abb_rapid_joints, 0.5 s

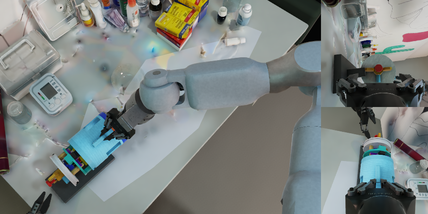R joints 13 42 -65 105 28 -27 -37, 478 -29 189, 23 54 -81, 93 12 34, 12. L joints 36 -29 57 -71 -129 15 65, 456 191 118, 53 -84 5, -13 -2 99, 101. Camera 126 24 1280, 28 -21 -94, -59 -81 0
T_ROB_R: MoveAbsJ [13.2,42.5,-65.4,105.0,28.4,-27.2,-37.5], vmax, fine, tool0;
T_ROB_R: g_MoveTo 11.9;
T_ROB_L: MoveAbsJ [36.3,-29.1,57.4,-70.9,-128.7,14.9,64.6], vmax, fine, tool0;
T_ROB_L: g_MoveTo 100.9;

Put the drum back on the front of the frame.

T_ROB_R: MoveAbsJ [14.8,44.4,-67.5,105.1,30.5,-28.4,-35.1], vmax, fine, tool0;
T_ROB_R: g_MoveTo 0.0;
T_ROB_L: g_MoveTo 101.8;
